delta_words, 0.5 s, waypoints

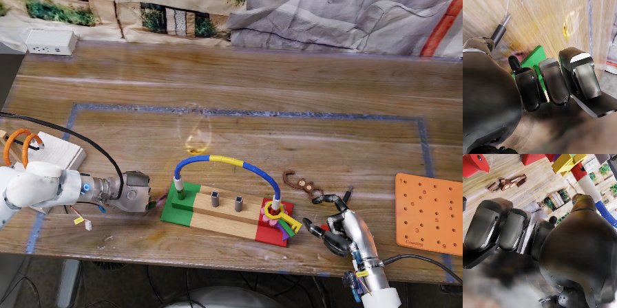R 187 978 428, -83 24 51, -50 11 -86, 39, tips -3 -137 245, -3 -188 245, 9 -146 145, 33 -145 138, 48 -147 128. L -240 1061 500, -7 87 49, 99 1 13, 28, tips -37 150 231, -36 187 231, -13 155 133, 7 158 128, 24 168 121. Camera 1105, 0 86 52, 100 0 0

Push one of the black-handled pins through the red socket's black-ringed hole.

R tipaway 0 open 3t500500500i500500500 L down 38 away 10 cw 1 open 3t500500500i500500500m500500500l500500500
